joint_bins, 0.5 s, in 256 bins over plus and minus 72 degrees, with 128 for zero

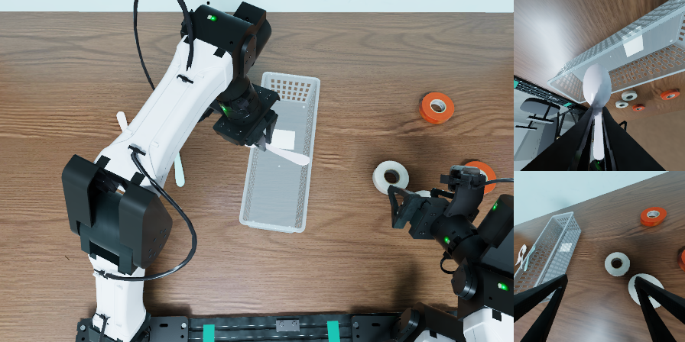R joints -22 40 21 -24 -30 -2, 245 -261 138, 78 22 -59, 3 -95 -32, 92. L joints -27 122 118 -89 25 -79, 325 12 183, -21 -34 -92, 80 -59 3, 13. Camera 54 25 792, 34 0 -94, 0 -100 0

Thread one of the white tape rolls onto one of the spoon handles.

131 161 140 117 160 122 255 128 128 128 128 128 128 0
